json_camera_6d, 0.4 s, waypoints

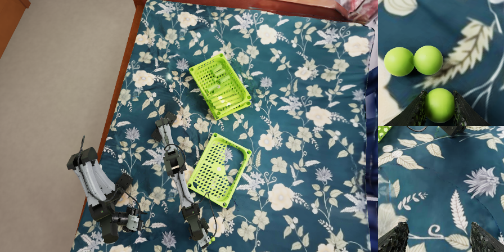R -224 466 1020, 76 30 58, -14 94 -30, 55. L 80 603 1123, 36 78 51, -86 49 -15, 24. Camera 1265, 0 -29 -96
{"right": {"position": [-0.224, 0.466, 1.020], "rotation": [0.633, -0.146, -0.761, -0.145, 0.943, -0.301], "gripper": 0.055}, "left": {"position": [0.080, 0.603, 1.123], "rotation": [0.363, 0.389, -0.847, -0.861, 0.487, -0.146], "gripper": 0.024}}

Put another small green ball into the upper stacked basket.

{"right": {"position": [-0.224, 0.466, 1.020], "rotation": [0.634, -0.147, -0.759, -0.143, 0.943, -0.302], "gripper": 0.055}, "left": {"position": [0.072, 0.575, 1.113], "rotation": [0.378, 0.381, -0.844, -0.851, 0.502, -0.155], "gripper": 0.020}}
